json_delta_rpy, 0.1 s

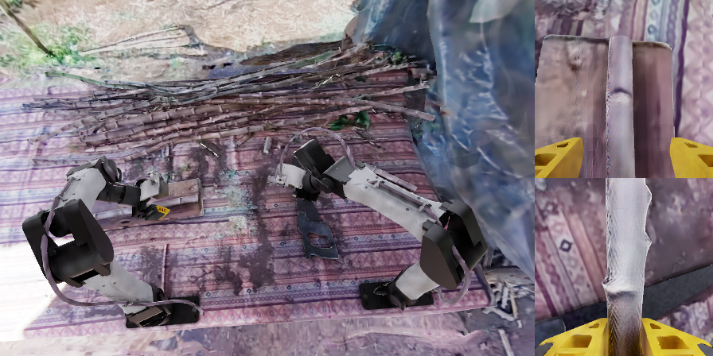R 317 -79 88, 26 28 -92, 94 -31 17, 18. L 308 330 57, 4 -67 -74, -99 -14 7, 55. Camera 4 36 872, 41 -3 -91, -7 -100 0

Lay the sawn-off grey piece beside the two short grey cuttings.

{"right": {"position": {"x": 0.4, "y": -13.5, "z": 0.6}, "rotation": {"roll": 0.8, "pitch": 0.7, "yaw": -2.0}, "grip": 0.00}, "left": {"position": {"x": -0.6, "y": 5.2, "z": 10.6}, "rotation": {"roll": -0.2, "pitch": 0.2, "yaw": -0.1}}}
